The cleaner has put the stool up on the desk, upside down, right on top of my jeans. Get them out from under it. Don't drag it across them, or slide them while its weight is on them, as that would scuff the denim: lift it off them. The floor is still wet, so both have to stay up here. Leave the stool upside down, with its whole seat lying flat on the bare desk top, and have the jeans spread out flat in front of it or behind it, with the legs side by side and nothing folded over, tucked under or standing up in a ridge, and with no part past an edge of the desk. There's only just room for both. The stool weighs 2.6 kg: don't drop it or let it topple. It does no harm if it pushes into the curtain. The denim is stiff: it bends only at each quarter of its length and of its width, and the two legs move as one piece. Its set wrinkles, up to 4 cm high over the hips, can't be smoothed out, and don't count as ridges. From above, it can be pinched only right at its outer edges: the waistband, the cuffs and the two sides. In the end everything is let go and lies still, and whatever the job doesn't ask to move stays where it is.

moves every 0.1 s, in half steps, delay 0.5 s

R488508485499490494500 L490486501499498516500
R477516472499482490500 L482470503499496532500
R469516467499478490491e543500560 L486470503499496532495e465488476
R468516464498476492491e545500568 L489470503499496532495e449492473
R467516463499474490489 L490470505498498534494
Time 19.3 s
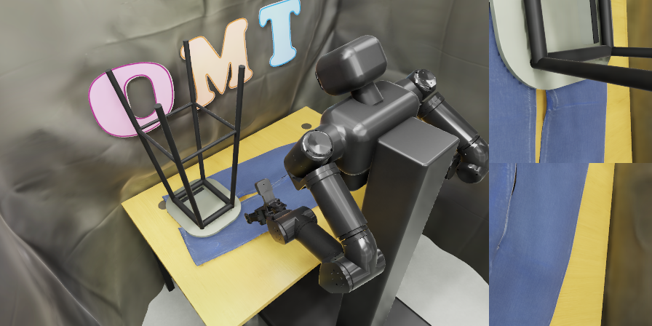C541 R577758551442555560571499571108e663700456 L491764479462559571587497549107e555699371

R469518462497476489494 L490472505496498533500
R468516464496476491493 L485470505498496534495e468504494
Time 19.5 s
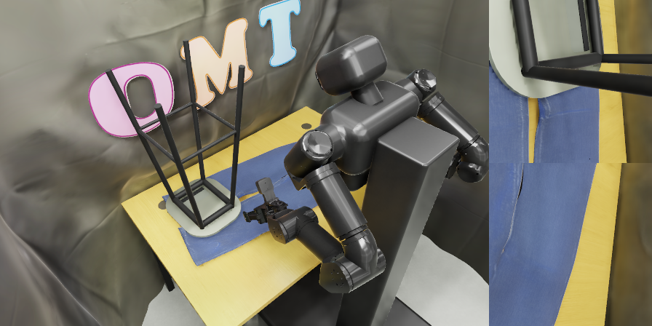C541 R576759549441557557568497574108e665700458 L489761479455555570586506550107e554698371

R469514467499476490495 L483468504500496535500e462506493
R469514467499478490492 L485468505498498534495
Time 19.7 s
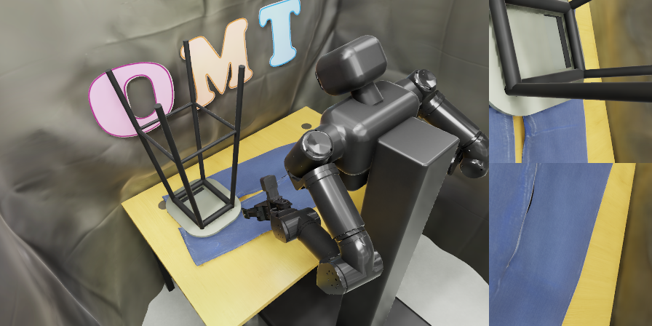C541 R573761546439559552562495578103e668700463 L486757479447549569583517552105e552698369

R467514466498478492495 L485468505498496534500
R467514466499476490492 L482468506500496535495
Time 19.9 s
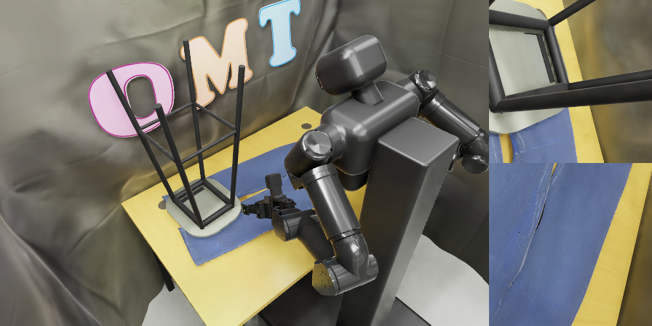C541 R570763542437562546554493584097e671701469 L485754479440542568580529553102e548697367

R469516467499476490495 L482470506500496535500e475516506
R467516466499476490492 L482468506498496534495e472516507
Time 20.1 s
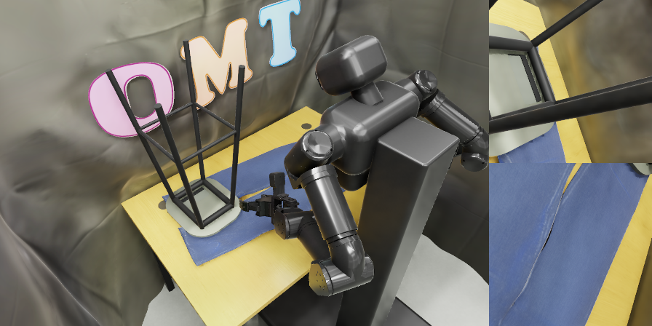C541 R567766539436566540547492588093e671702473 L482750479433534566574539555099e546698367

R470518465499476490495 L484468507498496534500
R469516467499478490492 L482468506500496535495
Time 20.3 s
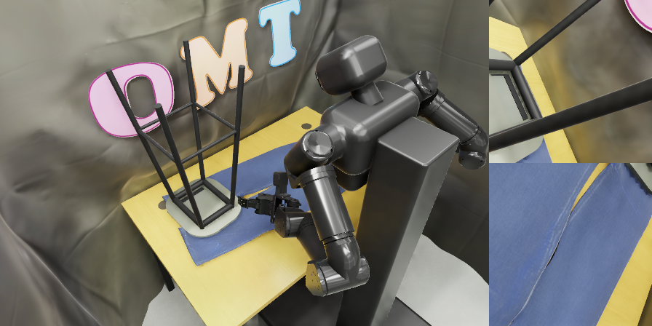C541 R564767535435568534539491592089e671704477 L481746480428526565567549555097e544699367

R471518468499478490495 L481470505497496536500
R467516466498476492492 L481468505497496536495
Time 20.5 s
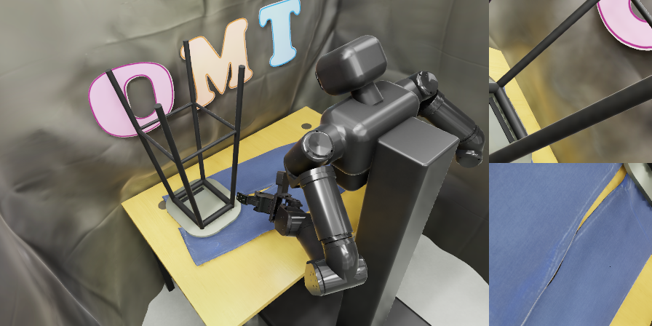C541 R561769531436571528531490595085e671706482 L478742480424516563559558556094e542700368

R470518465499476490494 L481468505500496535500
R471518468499476490492 L481468505500496535495
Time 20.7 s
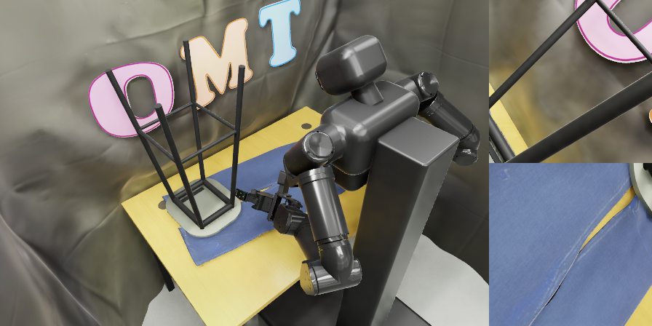C541 R559771528436574522522490597080e669708487 L477738481422506562550565557092e540702369

R471518468499476490495 L481466505497494536500
R470518469500478488493 L479466504497494536495
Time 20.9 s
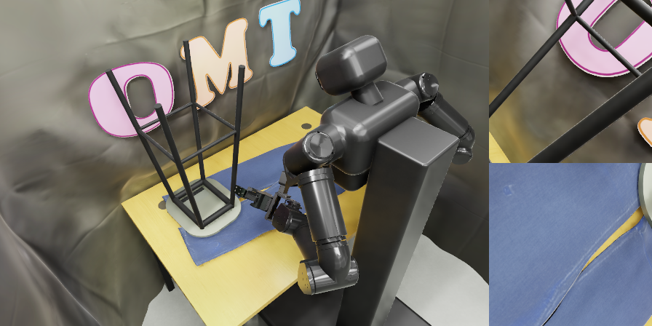C541 R556773524438576517514490598076e667710491 L475735481421496561540572557089e539704370

R469516467499478490495 L479466504499496537500
R467514466498476492492 L477466502499496537495
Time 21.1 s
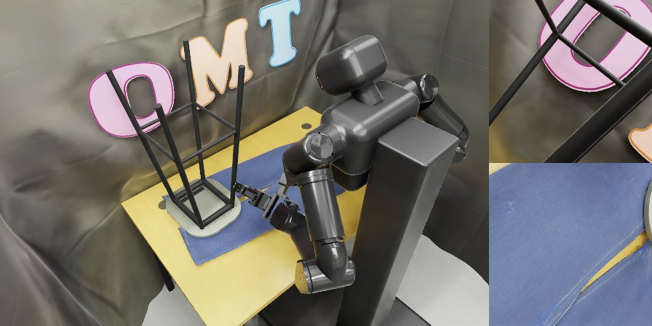C541 R553775521439579511506490599072e665713496 L473731481421485559529577557087e537705371

R469518467499476490494 L477466502499494537500
R468518468499478490492 L479466504499494537500
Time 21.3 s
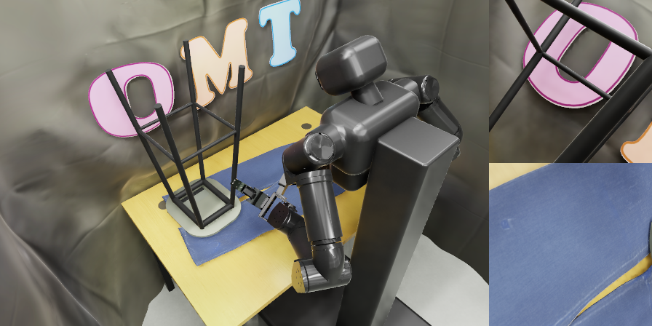C541 R550777517442581505497491600067e661715501 L471727482423475558517580557084e535707373

R469516467499478490495 L478466505499494537500
R471514470501478491493 L479468504498494534495
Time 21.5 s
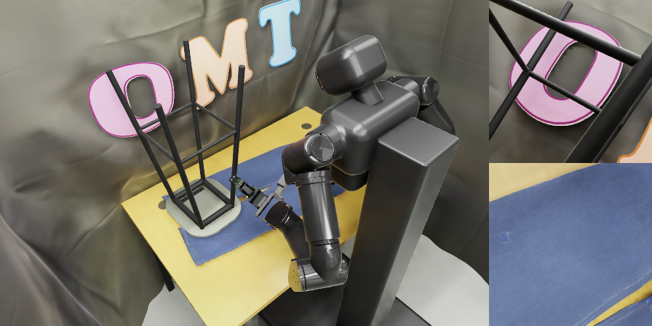C541 R548779513445584500488492599063e657717505 L469723482426465557506582557082e533709374

R474512477500482493495 L482474503499496528495
R480510483501486494500 L486480501498498522500
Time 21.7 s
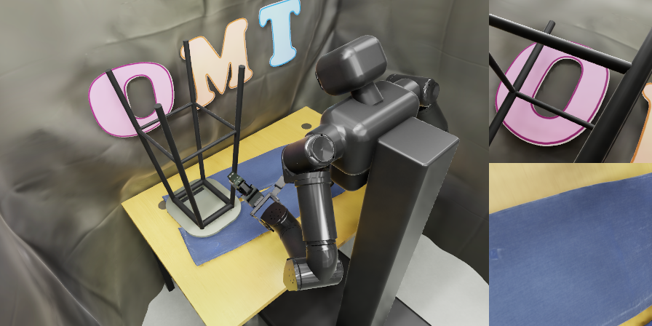C541 R545781510449586495480494598059e652719510 L467719482430456556493582557079e531710376

R487506490502492497500 L490490501499498513500
R490504489499494497495 L493490500501498510500
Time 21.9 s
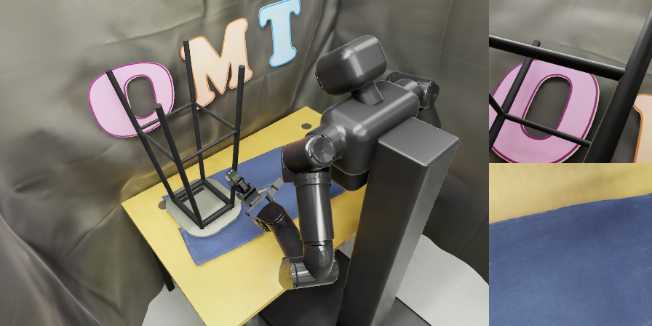C541 R542783506453588490472496596054e646721513 L465716483436447555481581556078e528712378

R491506488498492496495 L494488501500498512500
R490506489499492497500 L493488500499498513500
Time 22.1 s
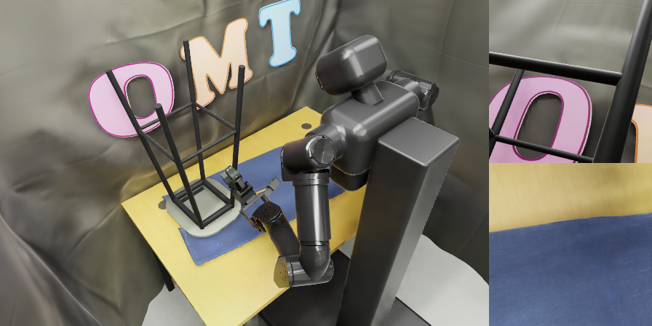C541 R540785503457589487465497593050e641722517 L464713483441440554471578555076e525713379

R490506489499494497500 L491490499500498512500
R491506488499494497500 L493490500498498511500
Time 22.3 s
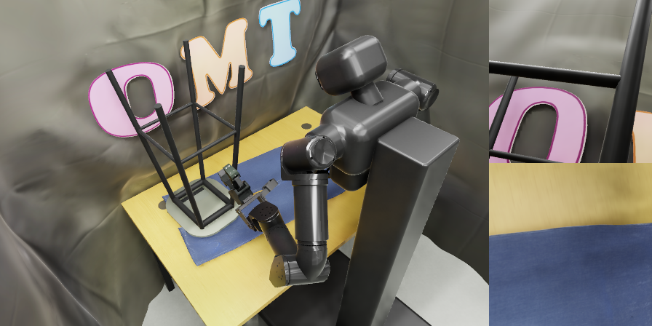C541 R538785502459590485461497592049e637722519 L462711483445436554465576555074e523713380

R491506488499492497500 L493490500498498511500
R494504491499494497500 L493494500499498509500
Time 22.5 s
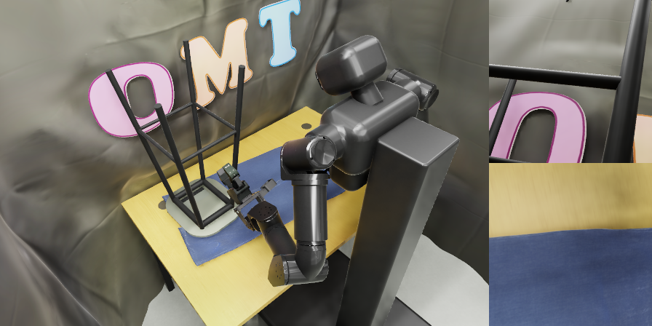C541 R537786501460590484459498591046e636722519 L462710484447434554463575555074e523714381

R496500495 L496496500
hold
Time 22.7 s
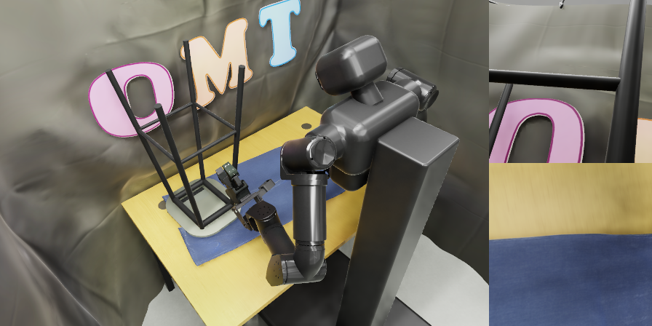C541 R536787500462591483456499590044e634722520 L461708484450432553459573554074e522714381

hold
hold
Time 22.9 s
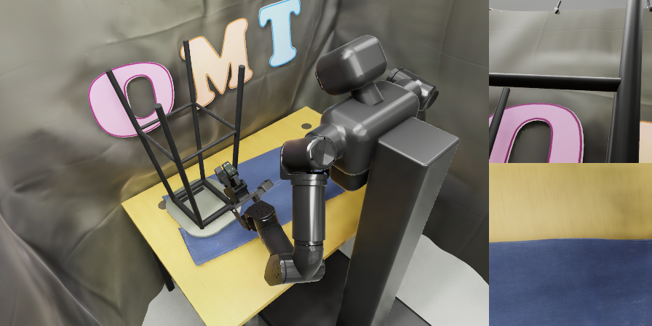C541 R536787499463591482454499589044e632722521 L461707484452431553456572554074e521714381

hold
hold
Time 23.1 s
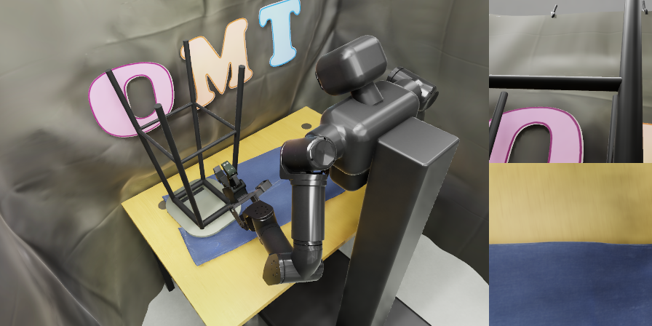C541 R535787498464591481453500588044e631722522 L460707484453430553454571554074e520714382

hold
hold
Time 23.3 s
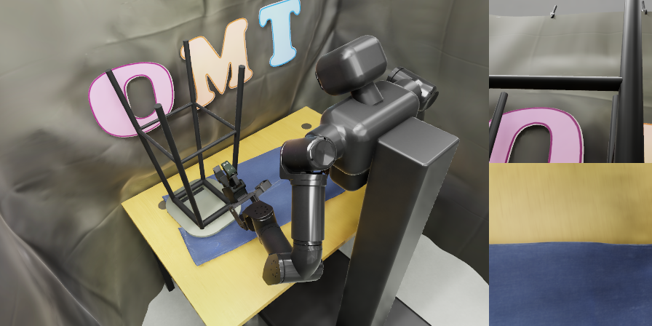C541 R535787498464591481453500588044e630723522 L460707484453429553454571553074e520715382

R499524502 L487482518
R498548503 L472462534
R501538506 L481466526
R501528506 L483466524502500501495
R498528503 L478468529501500498495
R501526503 L483466524
R501520503 L486474519500500500489
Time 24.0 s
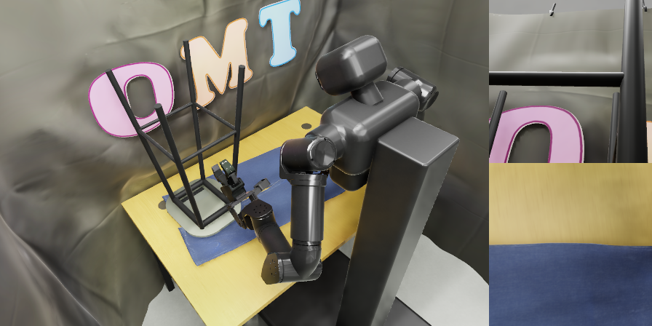C541 R534790498464591481452500588044e630723521 L458705486453430554454571553074e519715383

R499518502 L487476518500500500489
R501518503 L488478516502500501492
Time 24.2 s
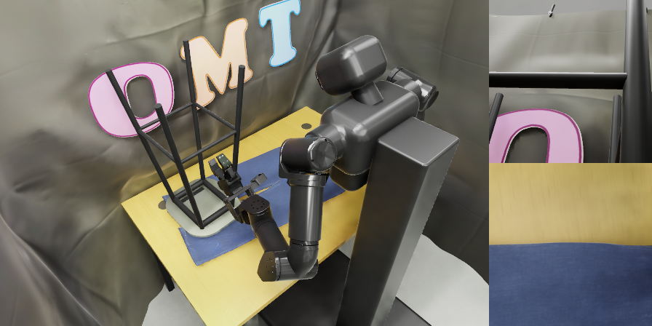C541 R535794498464591481452500588044e630723520 L456702489453430553453571553073e517716385

R499510502 L494486510
R501506503 L495490509500500500489
